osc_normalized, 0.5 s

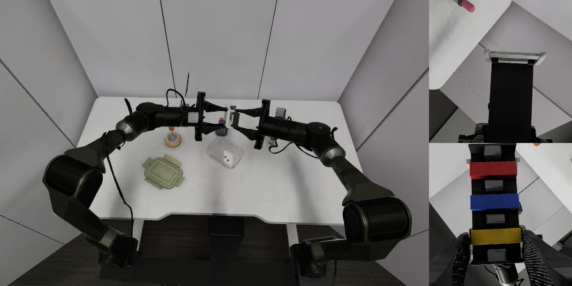R 320 -65 323, 38 90 -20, -60 8 -80, 43. L 328 -14 321, 20 -95 -22, 59 -6 80, 42. Camera -162 -14 910, 56 3 -83, 5 -100 0

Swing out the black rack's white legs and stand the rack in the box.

[0.006, -0.001, -0.011, -0.006, 0.008, -0.007, 0.39, 0.014, 0.004, -0.006, 0.007, -0.006, 0.008, 0.19]
